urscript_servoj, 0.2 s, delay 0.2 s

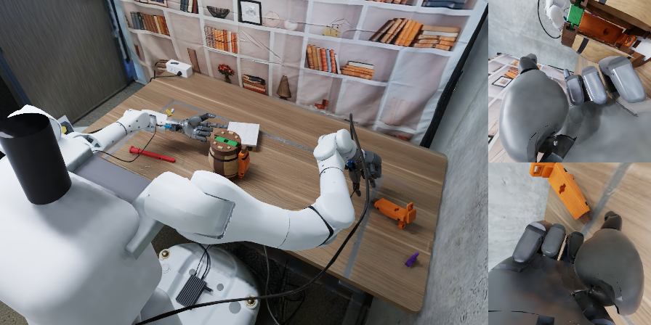R joints -13 -54 -56 -79 -63 -20 61, 596 -509 70, -37 -59 -72, -87 49 4, 63, tips -69 -127 233, -67 -205 232, -28 -136 138, -7 -141 132, 7 -152 120. L joints 36 26 13 -67 -38 35 -50, 566 86 164, -17 -88 45, 35 -48 -80, 61, tips -73 131 222, -73 206 222, -32 148 125, -15 158 120, 5 162 111. Camera -231 -439 965, 60 31 -73, 46 -89 0
servoj([-0.2252, -0.9343, -0.9724, -1.3752, -1.0981, -0.3498, 1.0709]) # right
rq_move(85) # right
set_thumb([-0.069, -0.127, 0.233]) # right
set_index([-0.067, -0.205, 0.232]) # right
set_middle([-0.028, -0.136, 0.138]) # right
set_ring([-0.007, -0.141, 0.132]) # right
set_little([0.007, -0.152, 0.120]) # right
servoj([0.6319, 0.4457, 0.2270, -1.1746, -0.6570, 0.6033, -0.8730]) # left
rq_move(90) # left
set_thumb([-0.073, 0.131, 0.222]) # left
set_index([-0.073, 0.206, 0.222]) # left
set_middle([-0.032, 0.148, 0.125]) # left
set_ring([-0.015, 0.158, 0.120]) # left
set_little([0.005, 0.162, 0.111]) # left

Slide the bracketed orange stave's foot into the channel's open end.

servoj([-0.1682, -0.8710, -1.0244, -1.2195, -1.1618, -0.3290, 1.0573]) # right
rq_move(77) # right
set_thumb([-0.069, -0.128, 0.233]) # right
set_index([-0.067, -0.204, 0.232]) # right
rq_move(84) # left
set_index([-0.073, 0.205, 0.222]) # left
set_middle([-0.032, 0.148, 0.126]) # left
